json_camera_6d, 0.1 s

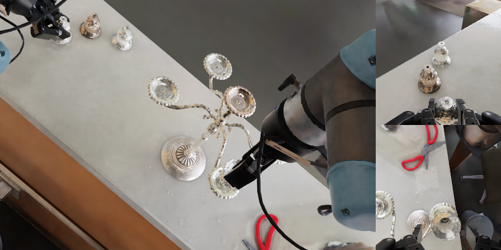R 90 66 696, -36 42 83, -65 53 -55, 68. L -273 -214 952, 39 29 87, 18 91 -38, 34. Camera 847, 36 -42 -83
{"right": {"position": [0.090, 0.066, 0.696], "rotation": [0.672, 0.736, -0.082, -0.648, 0.531, -0.546], "gripper": 0.068}, "left": {"position": [-0.273, -0.214, 0.952], "rotation": [0.903, -0.302, -0.305, 0.176, 0.908, -0.380], "gripper": 0.034}}

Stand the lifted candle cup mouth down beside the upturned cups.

{"right": {"position": [0.090, 0.066, 0.696], "rotation": [0.672, 0.736, -0.081, -0.647, 0.531, -0.547], "gripper": 0.068}, "left": {"position": [-0.275, -0.212, 0.956], "rotation": [0.903, -0.302, -0.305, 0.176, 0.908, -0.380], "gripper": 0.000}}
